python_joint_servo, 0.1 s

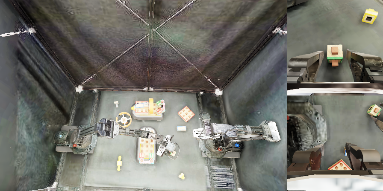R joints -1 -45 45 0 89 89, 1 -333 199, 0 0 -100, 0 100 0, 45. L joints 2 42 -9 -64 25 83, -72 -175 35, -38 -66 -65, -87 50 0, 45. Camera -219 19 1228, 44 2 -90, 3 -100 0
right.servo_j([-0.017, -0.789, 0.782, -0.003, 1.553, 1.555])
right.gripper.move(0.045)
left.servo_j([0.036, 0.737, -0.164, -1.123, 0.440, 1.446])
left.gripper.move(0.045)

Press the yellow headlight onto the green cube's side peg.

right.servo_j([0.097, -0.699, 0.746, -0.071, 1.561, 1.633])
right.gripper.move(0.053)
left.servo_j([0.045, 0.657, -0.111, -1.076, 0.460, 1.387])
left.gripper.move(0.046)
